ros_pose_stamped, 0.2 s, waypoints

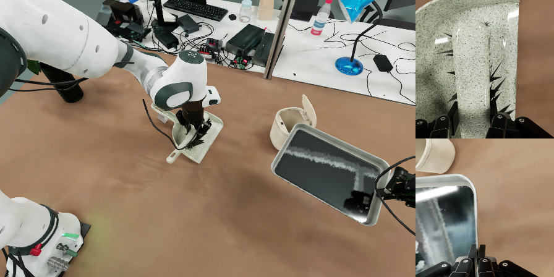R 338 -333 267, 11 36 -93, -25 -89 -38, 6. L 486 226 75, -1 1 -100, -16 -99 -1, 36. Camera 21 10 798, 53 18 -83, 32 -95 0
right_pose: {position: {x: 0.3378, y: -0.3332, z: 0.2666}, orientation: {x: -0.972, y: 0.137, z: -0.032, w: 0.190}}
right_gripper: {position: 0.0063}
left_pose: {position: {x: 0.4858, y: 0.2264, z: 0.0745}, orientation: {x: -0.997, y: 0.082, z: 0.007, w: 0.007}}
left_gripper: {position: 0.0362}

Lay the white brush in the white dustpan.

right_pose: {position: {x: 0.3376, y: -0.3331, z: 0.2664}, orientation: {x: -0.972, y: 0.137, z: -0.031, w: 0.189}}
right_gripper: {position: 0.0000}
left_pose: {position: {x: 0.4965, y: 0.2195, z: 0.0513}, orientation: {x: -0.996, y: 0.084, z: 0.000, w: 0.003}}
left_gripper: {position: 0.0000}
